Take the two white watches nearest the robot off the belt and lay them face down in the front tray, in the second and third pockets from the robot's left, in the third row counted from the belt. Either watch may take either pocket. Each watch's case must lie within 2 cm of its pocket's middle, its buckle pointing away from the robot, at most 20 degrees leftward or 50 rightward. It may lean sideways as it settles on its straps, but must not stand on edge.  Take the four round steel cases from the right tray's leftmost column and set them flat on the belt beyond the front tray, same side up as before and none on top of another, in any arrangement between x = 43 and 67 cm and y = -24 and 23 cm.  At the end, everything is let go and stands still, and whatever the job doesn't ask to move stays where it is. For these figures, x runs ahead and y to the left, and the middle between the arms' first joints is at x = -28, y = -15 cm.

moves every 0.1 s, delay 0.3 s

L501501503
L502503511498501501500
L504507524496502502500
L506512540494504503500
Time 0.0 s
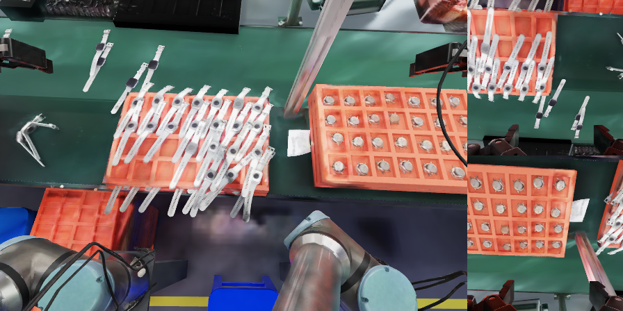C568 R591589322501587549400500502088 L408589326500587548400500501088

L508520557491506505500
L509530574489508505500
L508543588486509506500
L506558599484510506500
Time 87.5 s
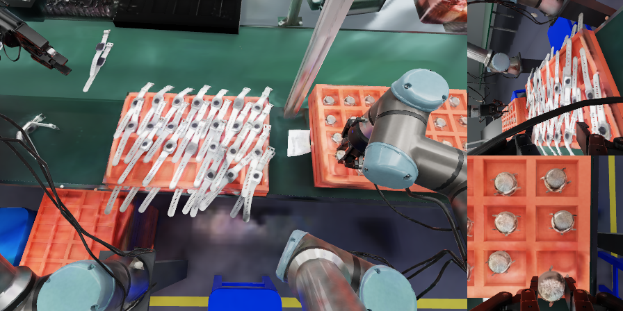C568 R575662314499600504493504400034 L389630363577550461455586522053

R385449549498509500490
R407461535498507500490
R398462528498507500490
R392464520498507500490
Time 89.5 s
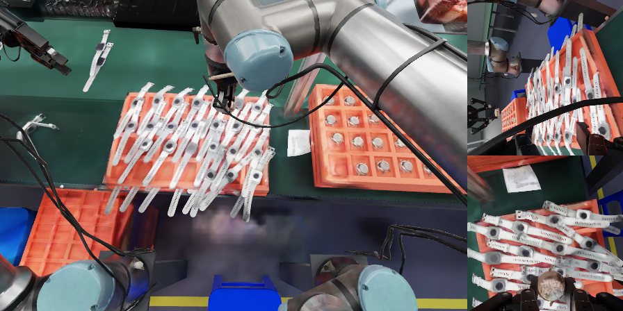C568 R497632333500600499475500403034 L389630363577550461455586522053

R493503523500501500490
R485508549501503500490
R476517579501505500490
R469530607501507500490
R464547629500509500490
R471541606500507500490
R471556614500508500490
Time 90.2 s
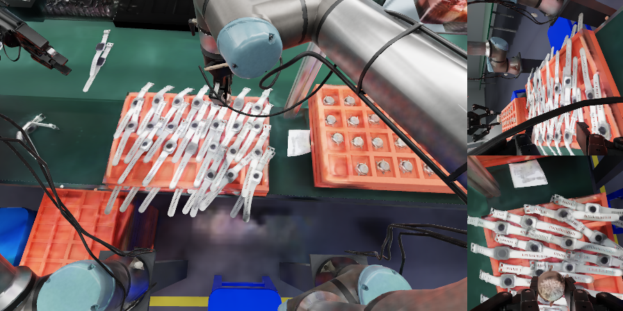C568 R494634343500600500473500404034 L389630363577550461455586522053

R472571616500508501490
R478560592500507501490
R479573596500507501490
R481582593500508500490
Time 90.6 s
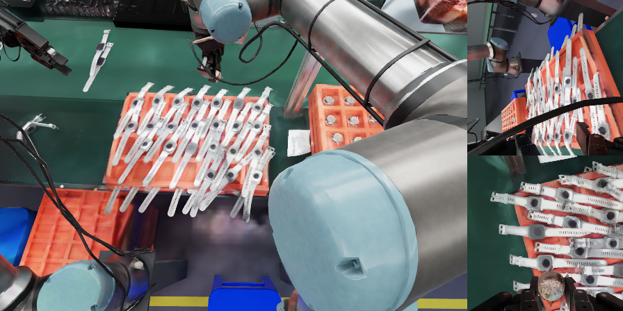C568 R486646374500600500466500406034 L389630363577550461455586522053

R483589590500508500490
R486587579500507500490
R491571560500506500490
R495549539500504500490
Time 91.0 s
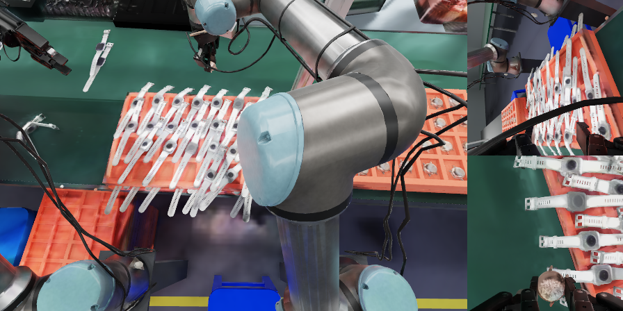C568 R480664397500600500460500408034 L389630363577550461455586522053

R498529523
R499515512
R500507506
R501503504
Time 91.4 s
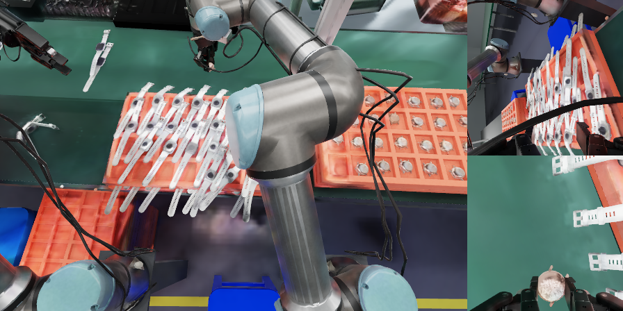C568 R478680410500600499456500410034 L389630363577550461455586522053

R501501502
hold
hold
hold
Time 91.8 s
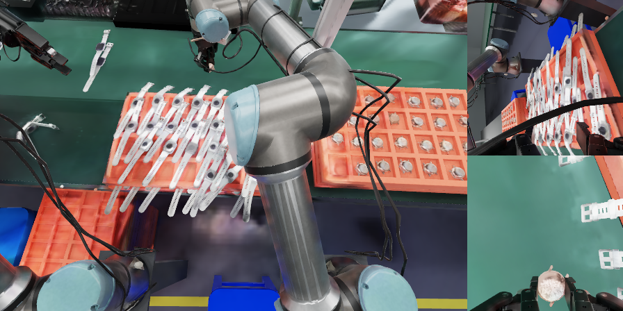C568 R478681412500600499456500410034 L389630363577550461455586522053

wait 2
R500506500
R500512500
R500518500
R500523499
R500519499
R500517499
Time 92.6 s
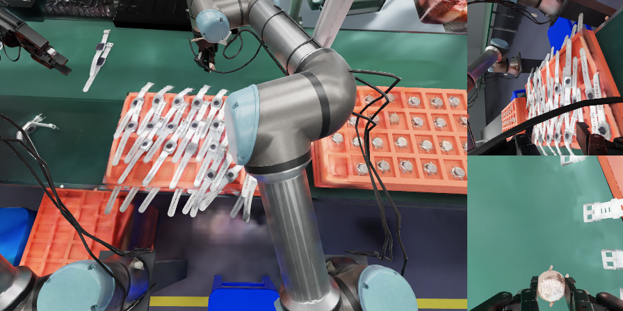C568 R478683412500600500456500410034 L389630363577550461455586522053

R500516499
R500514499
R500512499
R500510499
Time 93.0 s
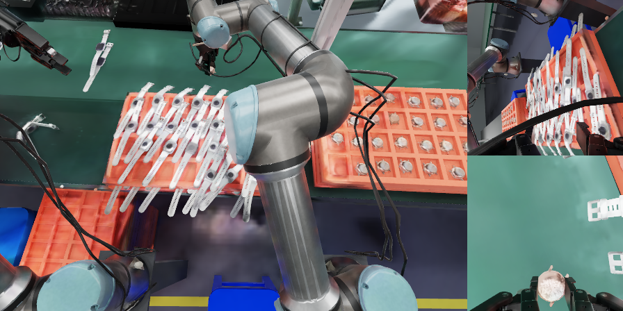C568 R478687412500600500456500410034 L389630363577550461455586522053

R500507499
R500505499500500500514
R500504499500500500513
R500503499500500500513
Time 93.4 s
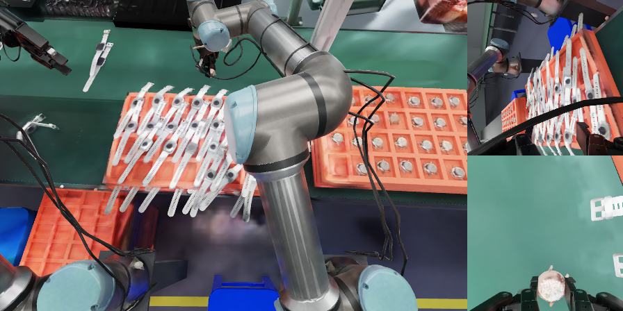C568 R478689412500600500456500410034 L389630363577550461455586522053

R500502499500500500513
R500501500500500500513
R499501500
hold
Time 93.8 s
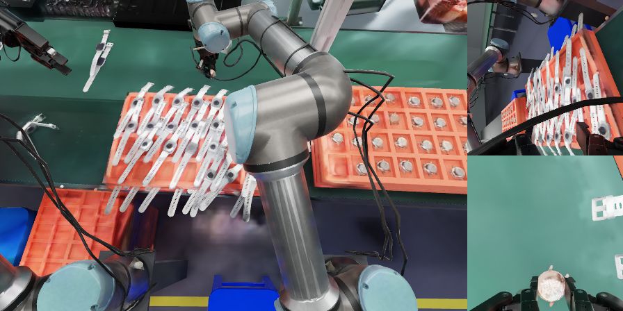C568 R478690412500600500456500410047 L389630363577550461455586522053

hold
R500493500
R500487500
R500481500500499500513
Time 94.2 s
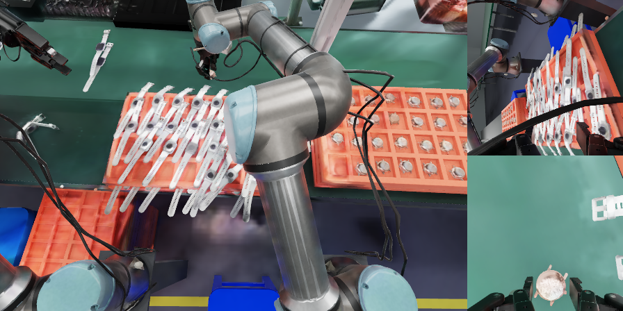C568 R478691412500600500455500410047 L389630363577550461455586522053

R500476500500499500513
R499472501500499500513
R499472500500500500513
R499473500
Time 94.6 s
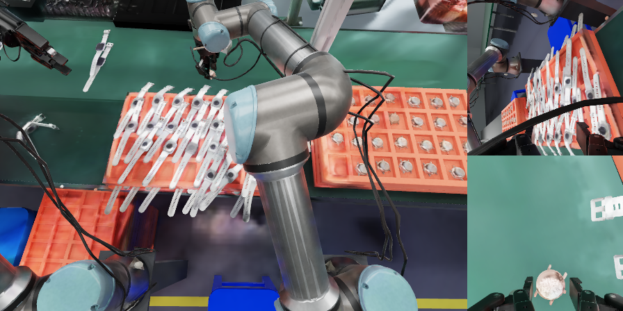C568 R478689412500600500456500410047 L389630363577550461455586522053

R500479500
R500485500
R500490500
R500493500
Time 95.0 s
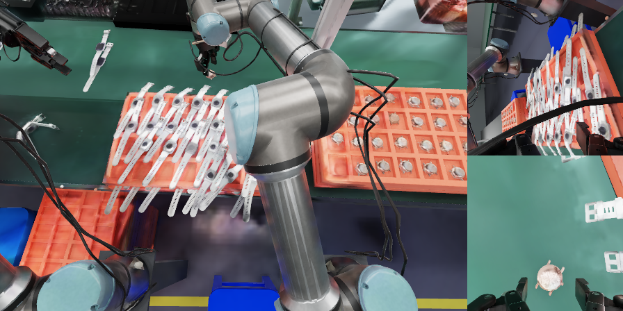C568 R478683412500600499456499410060 L389630363577550461455586522053

R500495500
R500497500
hold
hold
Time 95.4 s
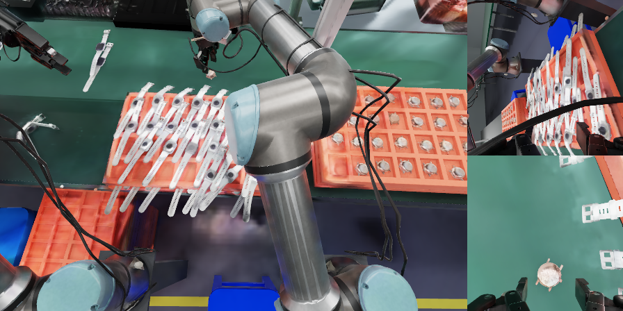C568 R478681412500600499456500410060 L389630363577550461455586522053

hold
R500502500
R500502500
R500502500
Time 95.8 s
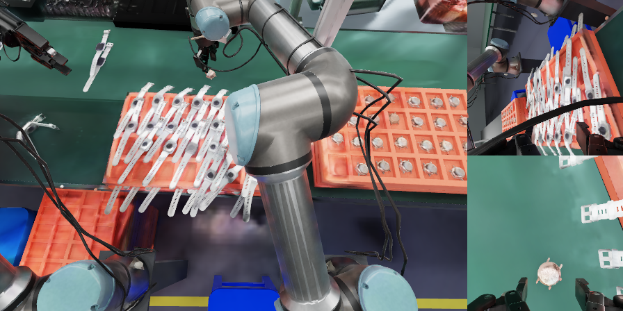C568 R478680412500600500456500410060 L389630363577550461455586522053

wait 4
R501497497
R502484488500499500500
R505464473500497500500
R509440454501496500500
R514421432501494500500
R520408410500493500500
R518425424500494500500
R523423409500494500500
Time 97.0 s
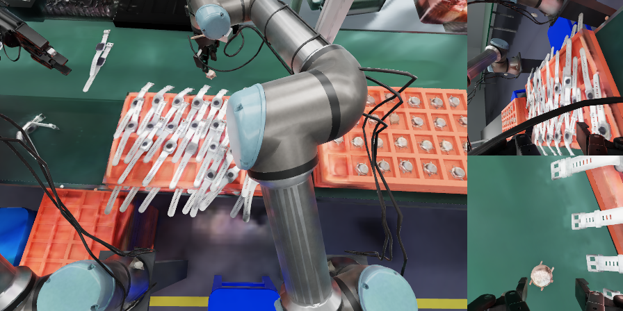C568 R479672405500600500458500409060 L389630363577550461455586522053

R528425394500493500500
R523442412500494500500
R528442396500493500500
R532448386500493500500
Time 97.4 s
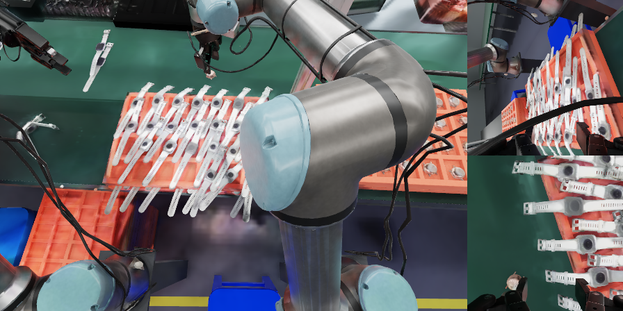C568 R484655387500600500462500408060 L389630363577550461455586522053

R527461407500494500500
R530466398500494500500
R532474396500494500500
R533480396500494500500
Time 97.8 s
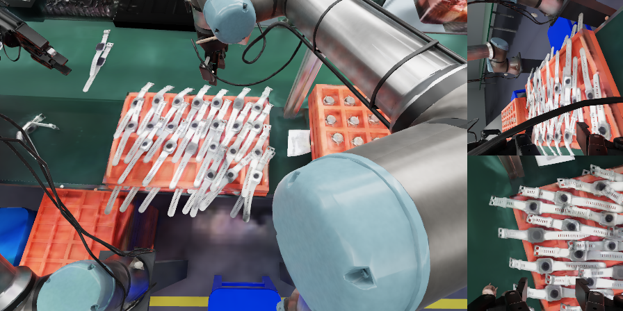C568 R491639360500600499468500405060 L389630363577550461455586522053

R531486404501495500500
R524491425501496500500
R516495450
R510497470
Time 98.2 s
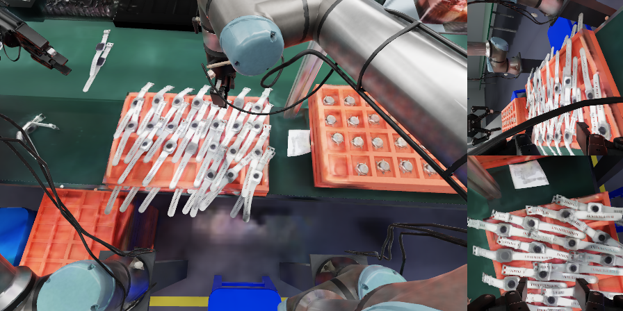C568 R497633339500600499472500404060 L389630363577550461455586522053

R505498484
R503498492
R501499496
R501499498
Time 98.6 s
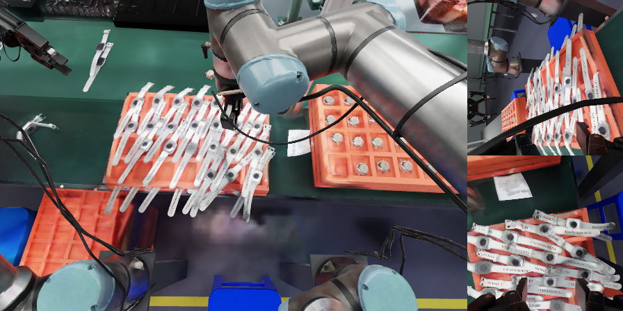C568 R502632324500600500474500403060 L389630363577550461455586522053

hold
hold
hold
hold
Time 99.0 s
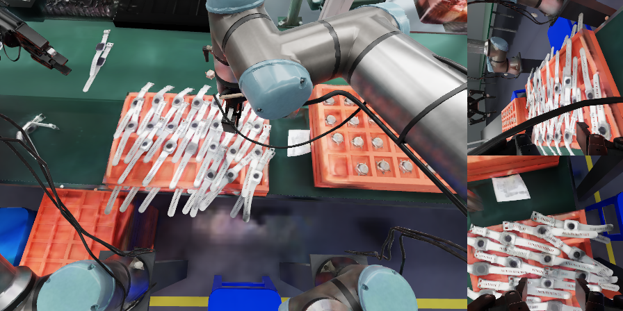C568 R502632323500600500474500403060 L389630363577550461455586522053

R503501503
R515507510500499500500
R532514519500498501500
R554524528500496501500
R576533535501495501500
R596540537501493501500
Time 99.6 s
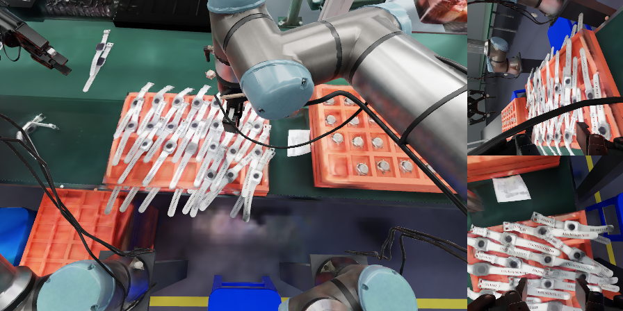C568 R504632324500600500475500403060 L389630363577550461455586522053

R613546535502492501500
R591537526501494500500
R599540520502493500500
R604542512502493500500
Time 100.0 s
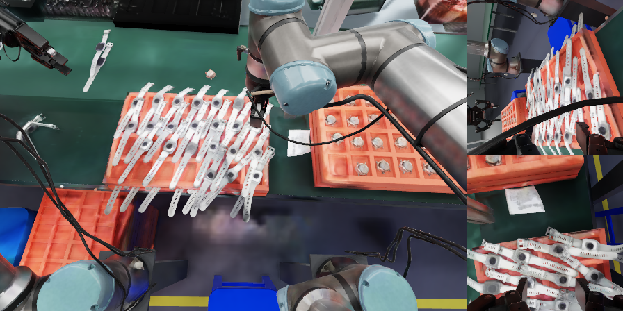C568 R523640332499600501480501402060 L389630363577550461455586522053

R613545505502492500500
R617547497502492500500
R612545490502492499500
R600540485502493499500
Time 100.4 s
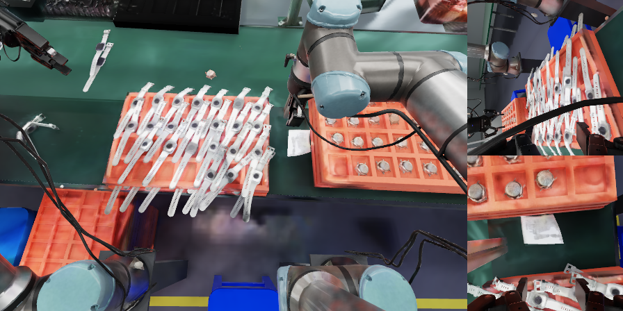C568 R547650337499600502486502401060 L389630363577550461455586522053

R582533483502494499500
R560525485501495499500
R539516489501497500500
R522509493
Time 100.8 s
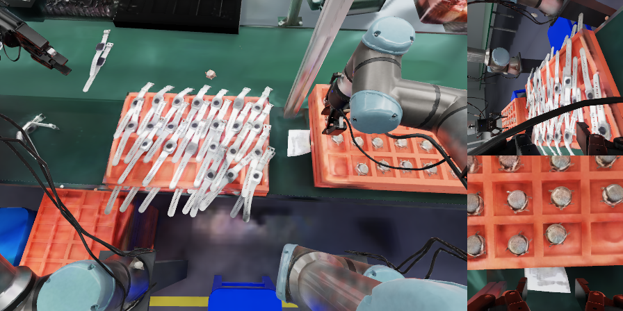C568 R573661335500600504492504400060 L389630363577550461455586522053

R512505496
R506502498
R503501500
hold
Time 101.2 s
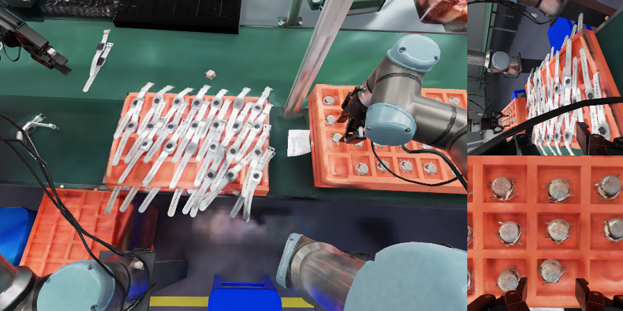C568 R582664332500600504495504400060 L389630363577550461455586522053

hold
hold
hold
hold
